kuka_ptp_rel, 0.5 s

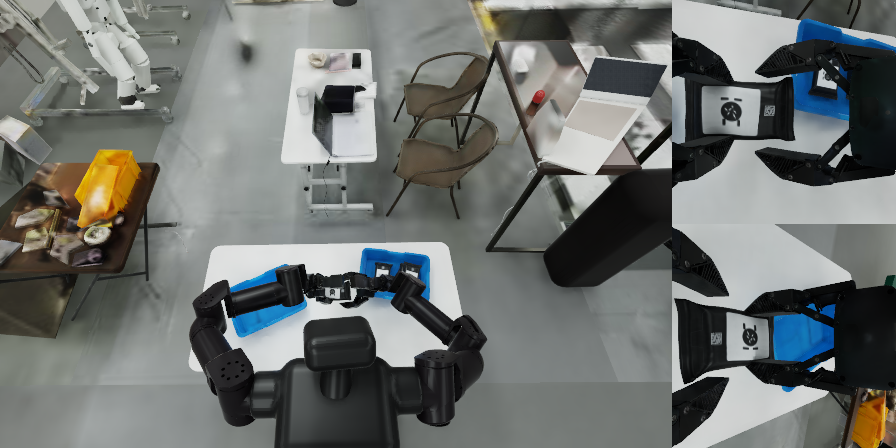R joints -33 -37 56 -88 -6 8 45, 439 -11 185, 13 73 -67, 98 1 20, 91. L joints -63 37 -88 -107 23 54 -27, 440 29 187, 20 -34 -92, -98 -1 -21, 58. Camera -114 -18 1574, 54 1 -84, -1 -100 -2

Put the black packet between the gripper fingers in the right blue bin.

R: PTP_REL {A1 -0.23, A2 -0.10, A3 0.06, A4 0.04, A5 0.08, A6 0.20, A7 0.23}
R: GRIP(41.7)
L: PTP_REL {A1 -0.01, A2 0.00, A3 -0.09, A4 0.17, A5 -0.10, A6 0.06, A7 -0.07}
L: GRIP(41.7)
